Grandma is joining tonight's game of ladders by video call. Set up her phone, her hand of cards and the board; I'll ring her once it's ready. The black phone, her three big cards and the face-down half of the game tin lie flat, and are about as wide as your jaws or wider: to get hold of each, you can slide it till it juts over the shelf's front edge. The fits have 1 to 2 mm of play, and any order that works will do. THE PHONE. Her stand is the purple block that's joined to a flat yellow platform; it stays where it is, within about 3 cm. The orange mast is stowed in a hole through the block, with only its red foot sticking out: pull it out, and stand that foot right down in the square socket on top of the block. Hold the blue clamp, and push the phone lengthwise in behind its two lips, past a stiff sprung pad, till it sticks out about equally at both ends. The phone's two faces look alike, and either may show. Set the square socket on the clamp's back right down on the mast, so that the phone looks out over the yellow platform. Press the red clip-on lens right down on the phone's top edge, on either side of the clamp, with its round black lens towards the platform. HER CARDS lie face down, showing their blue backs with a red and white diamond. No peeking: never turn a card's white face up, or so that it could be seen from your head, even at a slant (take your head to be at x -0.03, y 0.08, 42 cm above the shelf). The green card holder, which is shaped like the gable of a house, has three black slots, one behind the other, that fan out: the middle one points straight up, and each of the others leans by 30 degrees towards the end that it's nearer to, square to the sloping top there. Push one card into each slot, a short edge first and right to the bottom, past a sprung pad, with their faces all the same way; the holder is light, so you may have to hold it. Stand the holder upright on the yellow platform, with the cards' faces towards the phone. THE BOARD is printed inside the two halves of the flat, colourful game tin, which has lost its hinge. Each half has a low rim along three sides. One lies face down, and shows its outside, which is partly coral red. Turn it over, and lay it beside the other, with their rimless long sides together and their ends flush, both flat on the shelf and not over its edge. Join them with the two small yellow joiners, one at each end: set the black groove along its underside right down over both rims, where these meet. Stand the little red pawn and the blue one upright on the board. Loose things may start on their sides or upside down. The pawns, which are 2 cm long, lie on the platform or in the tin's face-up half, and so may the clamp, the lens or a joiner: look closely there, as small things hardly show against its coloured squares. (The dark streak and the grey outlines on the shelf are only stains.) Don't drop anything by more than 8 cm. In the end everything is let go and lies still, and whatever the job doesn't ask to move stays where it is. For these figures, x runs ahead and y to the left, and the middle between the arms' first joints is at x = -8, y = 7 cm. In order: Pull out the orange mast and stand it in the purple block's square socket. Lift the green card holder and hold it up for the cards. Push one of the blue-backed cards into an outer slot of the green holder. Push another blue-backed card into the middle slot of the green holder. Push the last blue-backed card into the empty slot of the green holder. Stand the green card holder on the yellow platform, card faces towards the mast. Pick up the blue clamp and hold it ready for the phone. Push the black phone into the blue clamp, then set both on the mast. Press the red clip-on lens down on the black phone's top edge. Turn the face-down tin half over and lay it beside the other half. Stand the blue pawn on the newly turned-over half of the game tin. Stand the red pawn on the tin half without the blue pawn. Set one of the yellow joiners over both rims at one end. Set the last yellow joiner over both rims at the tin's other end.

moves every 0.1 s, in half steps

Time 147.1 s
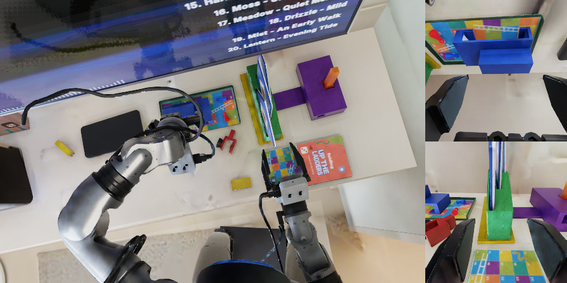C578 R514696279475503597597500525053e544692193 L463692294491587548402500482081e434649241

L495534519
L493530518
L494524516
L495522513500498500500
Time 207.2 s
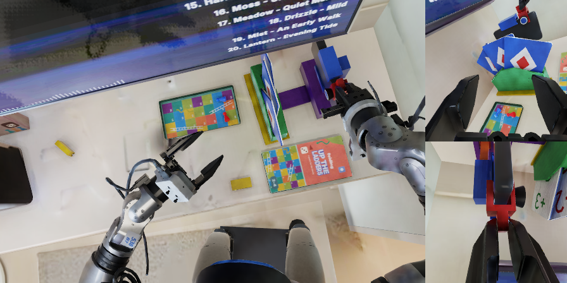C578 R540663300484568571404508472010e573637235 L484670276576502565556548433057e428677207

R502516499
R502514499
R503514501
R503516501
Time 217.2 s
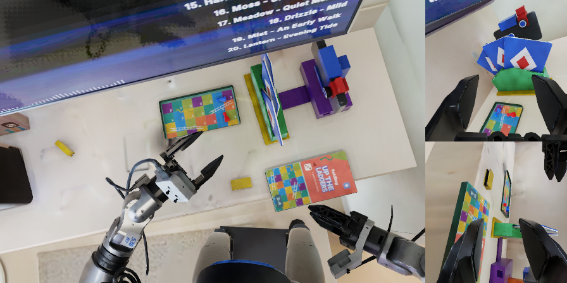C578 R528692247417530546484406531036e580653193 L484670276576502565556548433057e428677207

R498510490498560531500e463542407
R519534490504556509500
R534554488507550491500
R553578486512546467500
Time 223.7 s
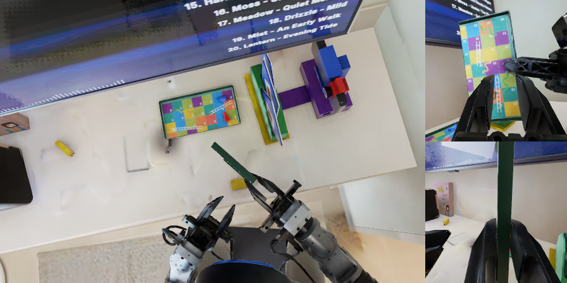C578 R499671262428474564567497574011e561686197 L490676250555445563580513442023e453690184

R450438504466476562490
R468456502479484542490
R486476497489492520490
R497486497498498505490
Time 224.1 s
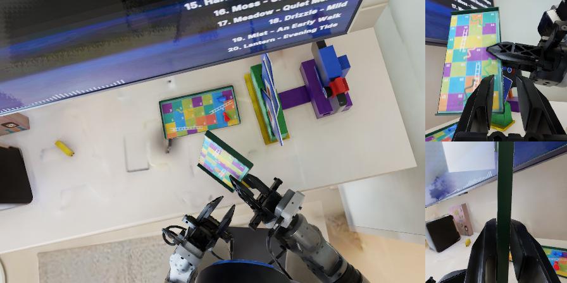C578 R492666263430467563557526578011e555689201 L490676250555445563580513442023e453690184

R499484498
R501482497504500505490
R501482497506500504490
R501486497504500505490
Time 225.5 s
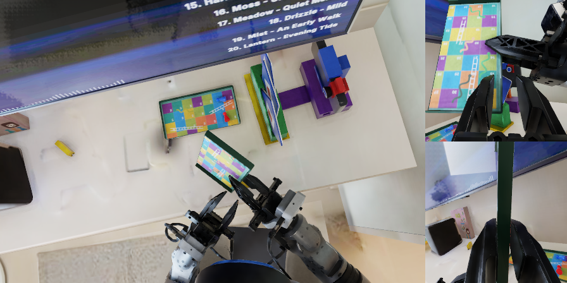C578 R492664262430465562556526578011e555689201 L492675253555446564579510440023e454691185

L519476529
L519478525
L514484518
L508492509500500500477
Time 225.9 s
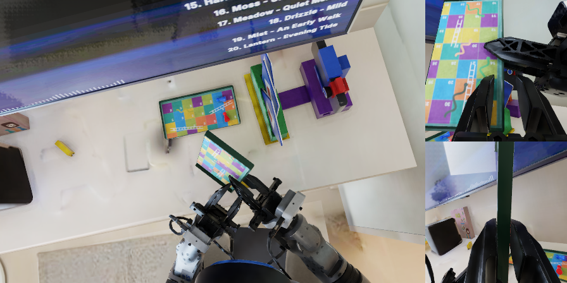C578 R492664262430465562556526578011e555689201 L495673257555447564579510440016e455692187

L504492505500500500477
L501494502501500497490
L504494500
L502496499
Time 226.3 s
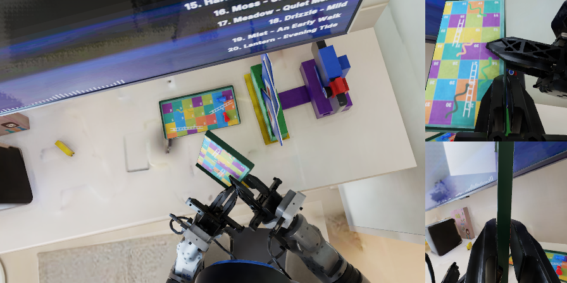C578 R493664262430464562557526578011e555689201 L495673257554447565580509441003e455693187

L502496499
L502496499
L502496499
L502496499
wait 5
R500502500500500500521
R500502500500500500521
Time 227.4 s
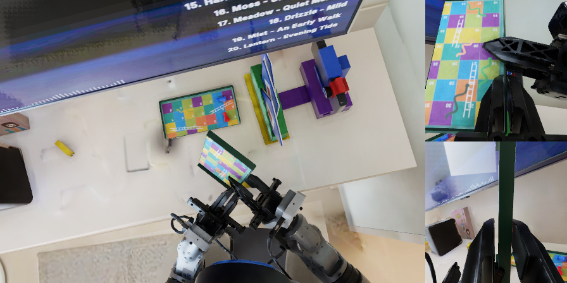C578 R492664262430464562556526579021e555689201 L496672257555446563579509439003e455693188

R501500502500502500516
R503500503 L493502505
R514504492 L494502502
R525510481 L496502502
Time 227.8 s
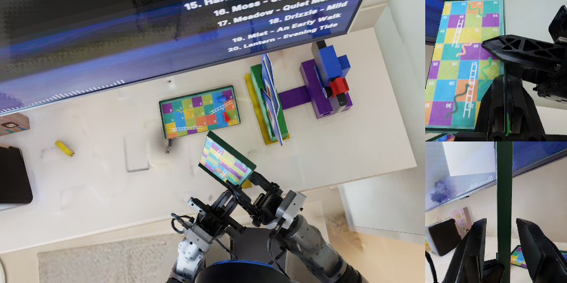C578 R493665262431465563556528578030e556689199 L496672257555446564579509439003e455693188

R545520462
R559520449
R545510463 L485520506486508519498
R522494486506500504500 L473538514474518535498
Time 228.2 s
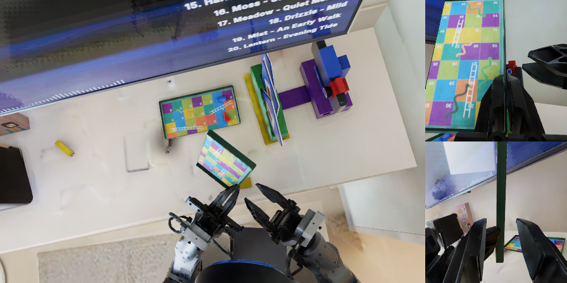C578 R501668255431465563557527578030e560684190 L494674257560452564577512437003e452691188

R506494500 L464548517463524546498
L460548519461522547498
L458546518461522547498
L456546519463524546498
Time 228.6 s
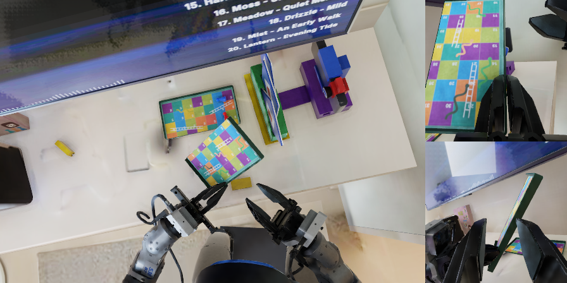C578 R501668255431463562556527578030e561684190 L489682259578483561563517424003e437683190

L455546521463522546498
L453546522464522548498
L453544522465522550498
L450542521466522549498
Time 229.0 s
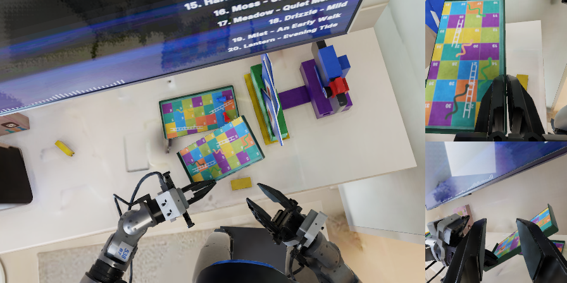C578 R501668255431463562556527578030e561684190 L482692261586524544542514410003e426672199

L447546523465520550498
L447546523465520550498
L446548521463520551498
L444552517460520549498
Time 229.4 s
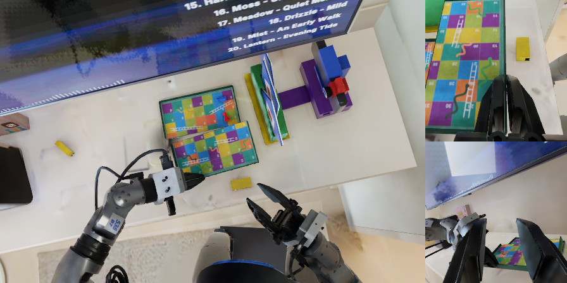C578 R501668255431463562556527578030e561684190 L476698263581552525525507404003e422665210

L457536512473510533498
L468524507484500520498
L481506506495496509498
L484496513502496506498
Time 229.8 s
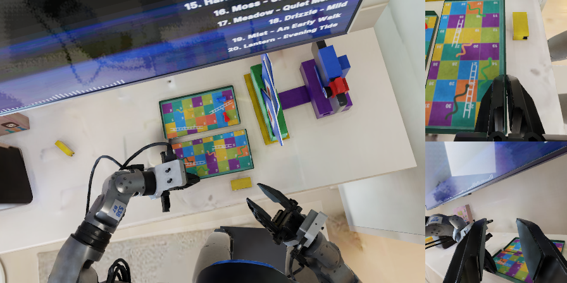C578 R501668255431464562556527578030e561684190 L473704263575565512519496402003e423664215

L485490517504496505498
L485490517506496504498
L491490515505496502498
L494492511
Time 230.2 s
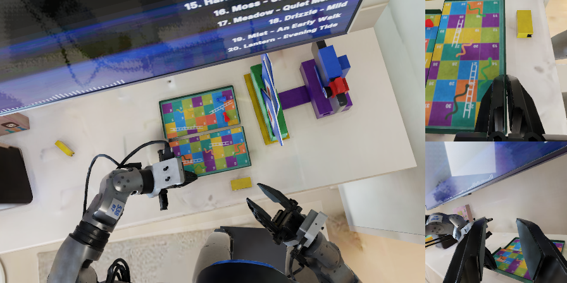C578 R501668255431464562556527578030e561684190 L471703264574566513520498402003e423664215

L496496506
L497498503
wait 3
L501508502
L499516503503502501498
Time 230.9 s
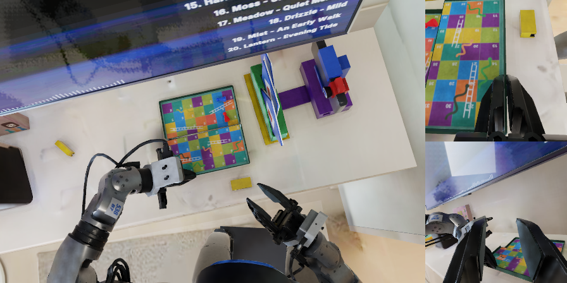C578 R501668255431464562556527578030e561684190 L471703265574566515521499402003e423663215

L499520503503502503498
L499522498
L501514497
L502512499
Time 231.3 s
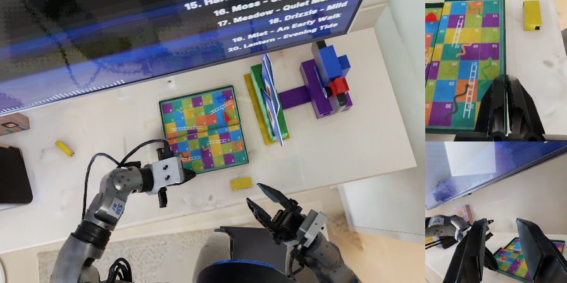C578 R501668255431464562556527578030e561684190 L470706266572567516520501402003e423665216

L503514501
L503512503
L502506504
L503504501
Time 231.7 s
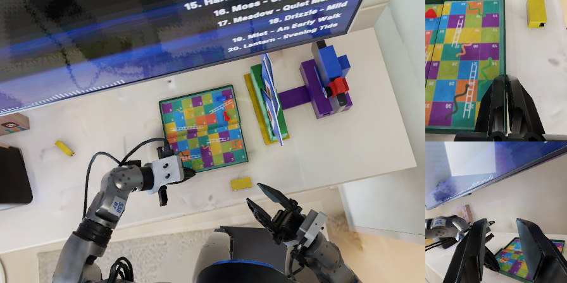C578 R501668255431464562556527578030e561684190 L470707267572567516521501402003e424666216

L504504498
L505504496
L505502496
L505502496
L503502497
hold
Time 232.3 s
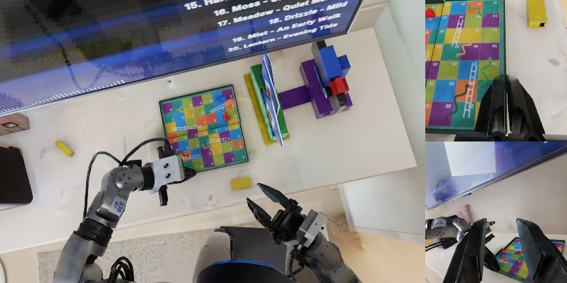C578 R501668255431464562556527578030e561684190 L470707267573567515520501402003e424666216

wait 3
L503502501
L503504503499500503498
L502504504
hold
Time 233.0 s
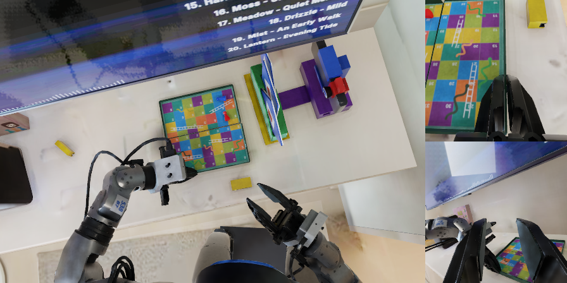C578 R501668255431464562556527578030e561684190 L470708267572567515520500402003e424667217

hold
hold
hold
hold
L497500503502498499498
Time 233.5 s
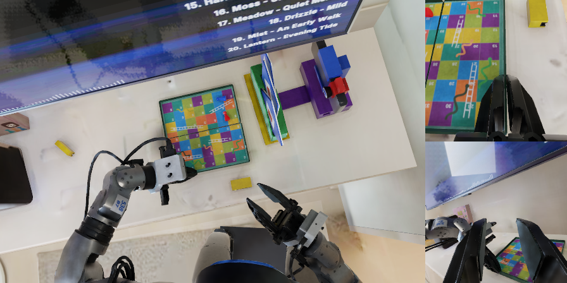C578 R501668255431464562556527578030e561684190 L470708267572568515520500402003e424667217

hold
hold
hold
hold
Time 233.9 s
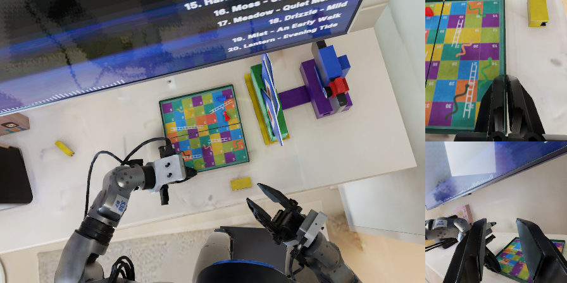C578 R501668255431464562556527578030e561684190 L470708267572568515520500402003e424667217

L500498500500498500514
L500498500500498500510
L500500500500500500507
hold
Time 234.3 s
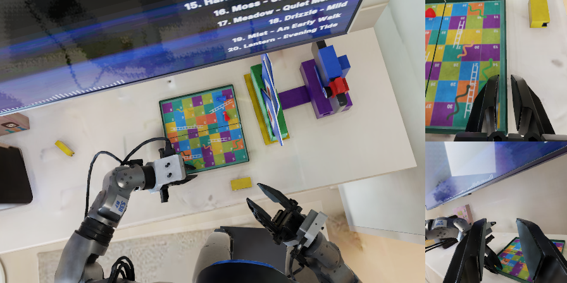C578 R501668255431464562556527578030e561684190 L470708267572567516521501402012e424667217

L488490498
L481480495
L465456493
L457438492
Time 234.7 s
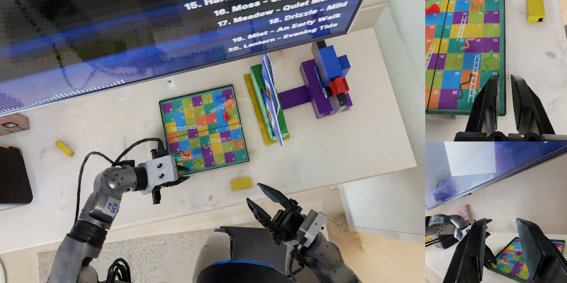C578 R501668255431464562556527578030e561684190 L465704266571569515521500402012e423663215

L485428521505474496530
L520426552508446492530
L544446568508428492518
L543470566504424494500
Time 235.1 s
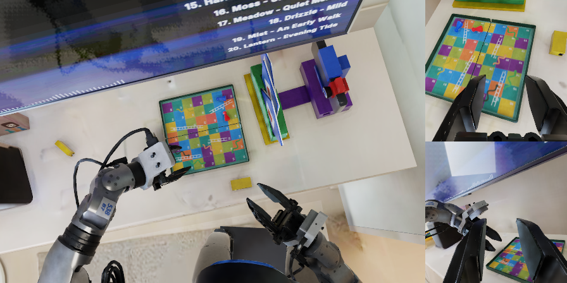C578 R501668255431464562556527578030e561684190 L468693275565564541550505413042e423660216

L539494562500424496500
L537514556496424495500
L535526552495424498500
L534526551496426500500
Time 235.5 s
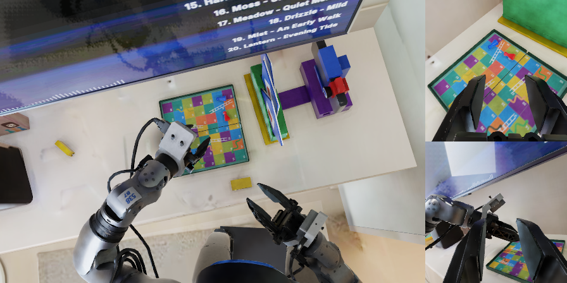C578 R501668255431464562556527578030e561684190 L475691287546559566581503441042e429672225

L533530551496428502500
L530532557498426501500
L532552560500424500500
L529564564503422501500
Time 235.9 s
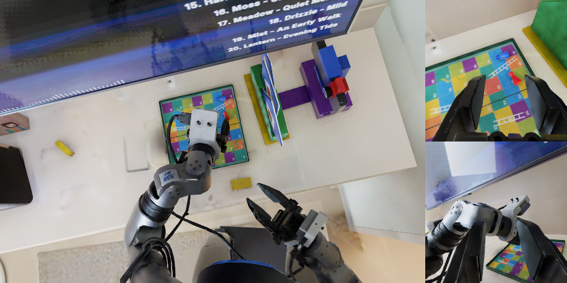C578 R501668255431464562556527578030e561684190 L483699298510560579599499488042e448684235

L516546543504448505500
L505518522506478508500
L499496507508496508500
L510490504506502504500e511502500
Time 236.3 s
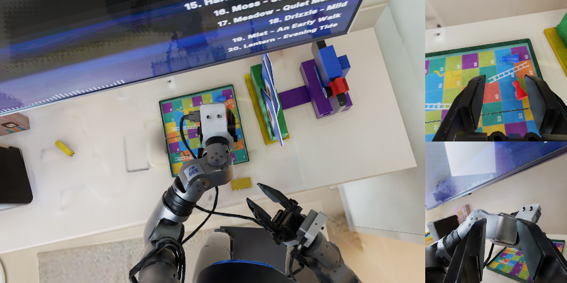C578 R501668255431464562556527578030e561684190 L482704302494560580600502506042e456687236

L512490503505504502500
L512492502
L506494500
L506494500
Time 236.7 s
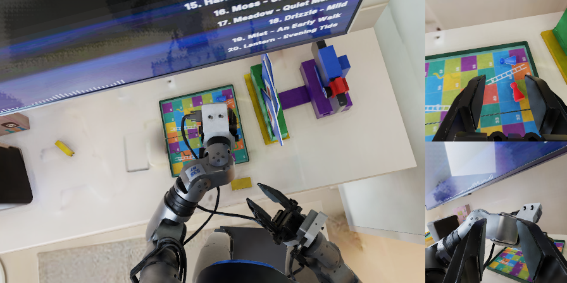C578 R501668255431464562556527578030e561684190 L483703302495559581600502505042e457687236

L506496500
L504498500
hold
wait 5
L501508513501506497500
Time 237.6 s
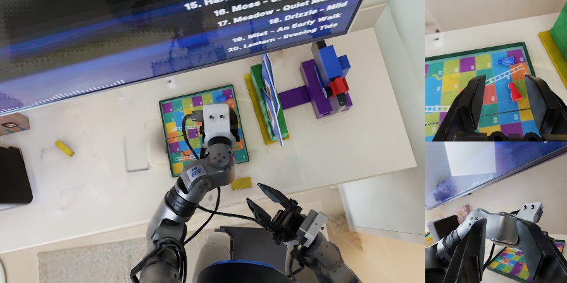C578 R501668255431464562556527578030e561684190 L484703302496558581600502504042e457687236

L502512525502512495500
L497514523502510495500
L496514521
L497514519
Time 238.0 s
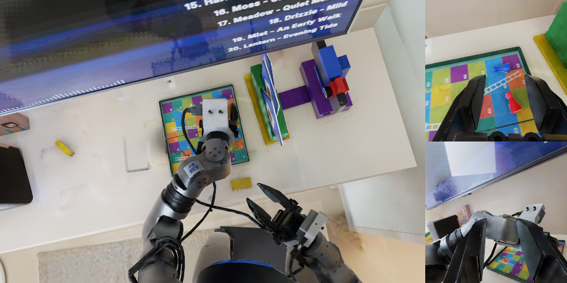C578 R501668255431464562556527578030e561684190 L485705306502557582600499498042e456686237

L494516518
L496514517
L496512517
L497508512
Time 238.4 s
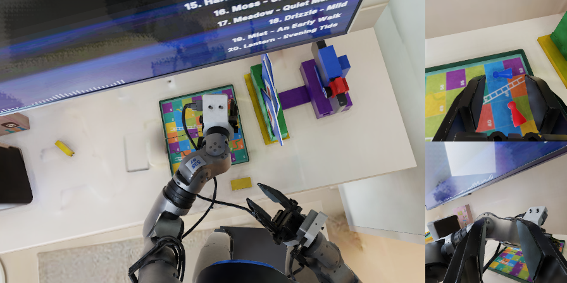C578 R501668255431464562556527578030e561684190 L484707308502557582600500498042e456685238

L496508510
L498508510
L497506508500500500460
L498504505500500500460
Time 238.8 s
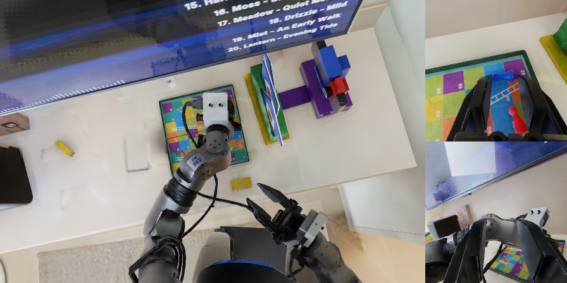C578 R501668255431464562556527578030e561684190 L484708310502558582600500498028e457685238

L497500503500500500472
L494500502500498500479
L494500502500498500479
L494500502500498500479
L496500502
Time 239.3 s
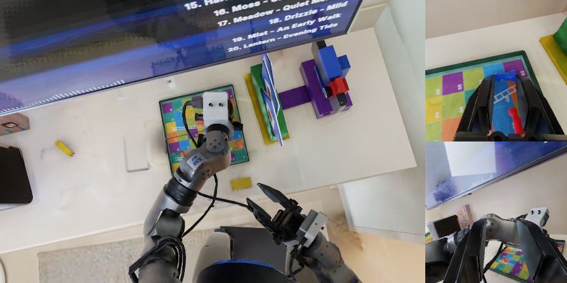C578 R501668255431464562556527578030e561684190 L484708310502558582600500497021e457685239

hold
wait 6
L496482495502496499490
L491464489503494501490
L486468473502488499490
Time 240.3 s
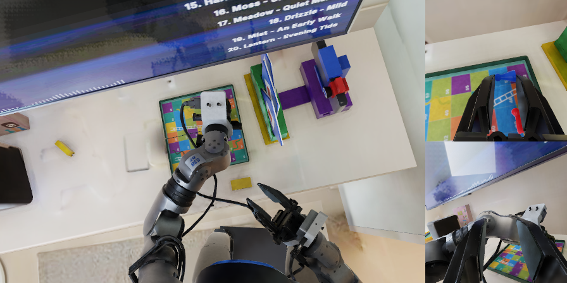C578 R501668255431464562556527578030e561684190 L483704309499556583600500501021e457685238

L484486461500484500490
L485496459499482498490
L490498465499486498490
L493502473499488498490
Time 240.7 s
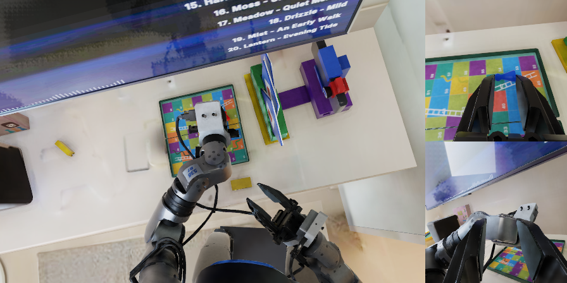C578 R501668255431464562556527578030e561684190 L480703303490556582599500512021e456688235

L494508476498492501490
L496510480500494500490
L495510483500494500490
L497510482499494498490
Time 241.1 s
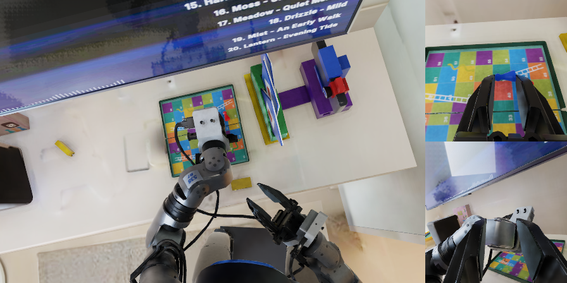C578 R501668255431464562556527578030e561684190 L478704300487557581599500516021e457690233

L497510484500494500490
L498510486
L501506491
L504504494e509506492
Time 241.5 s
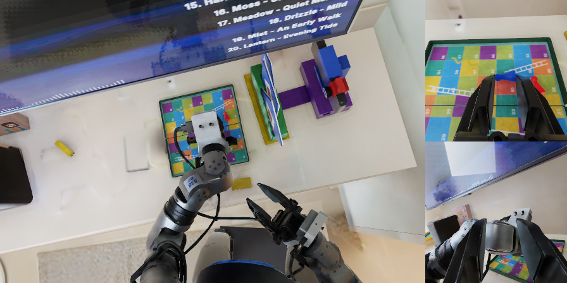C578 R501668255431464562556527578030e561684190 L477705299485556581598499519021e457690231

L502504495
L500506496
L500506496
L503504497
